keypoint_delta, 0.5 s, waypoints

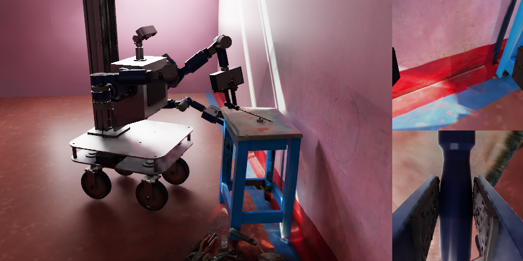R 173 504 1736, 22 97 -3, -84 17 -52, 23. L 211 755 2191, 86 39 -32, -35 -1 -94, 86. Camera 567, 0 34 94, 100 0 0

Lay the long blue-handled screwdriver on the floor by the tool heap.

R443495456476503509532493518 L500500500500500500500500500
